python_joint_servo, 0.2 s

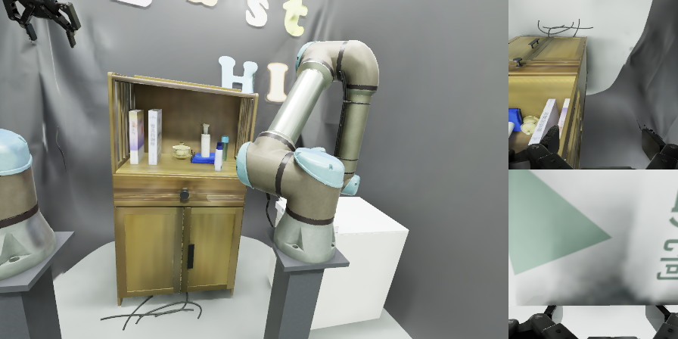R joints 43 -47 130 -190 -102 33, 398 -621 -124, 4 -34 -94, 99 15 -1, 88. L joints 71 -126 112 -104 -82 -15, 377 357 432, 49 -1 -87, 1 100 -1, 88. Camera -462 -28 344, 92 -26 -28, -23 -97 12
right.servo_j([0.744, -0.824, 2.276, -3.317, -1.774, 0.576])
right.gripper.move(0.088)
left.servo_j([1.246, -2.207, 1.951, -1.815, -1.434, -0.268])
left.gripper.move(0.088)

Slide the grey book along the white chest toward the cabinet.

right.servo_j([0.750, -0.828, 2.284, -3.318, -1.773, 0.580])
